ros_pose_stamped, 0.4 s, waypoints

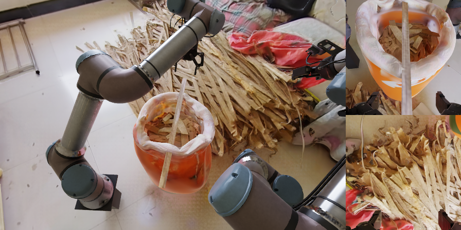R 379 -442 745, 51 1 -86, -4 100 -1, 88. L 489 6 620, -58 8 -81, 15 99 0, 88. Camera -150 50 1265, 53 0 -85, 5 -100 2
right_pose: {position: {x: 0.3789, y: -0.4424, z: 0.7447}, orientation: {x: -0.020, y: 0.965, z: -0.001, w: 0.263}}
right_gripper: {position: 0.0876}
left_pose: {position: {x: 0.4892, y: 0.0062, z: 0.6203}, orientation: {x: -0.070, y: -0.948, z: -0.022, w: 0.309}}
left_gripper: {position: 0.0876}

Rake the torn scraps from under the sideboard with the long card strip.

left_pose: {position: {x: 0.4766, y: 0.0080, z: 0.6041}, orientation: {x: -0.068, y: -0.940, z: -0.025, w: 0.333}}
left_gripper: {position: 0.0472}
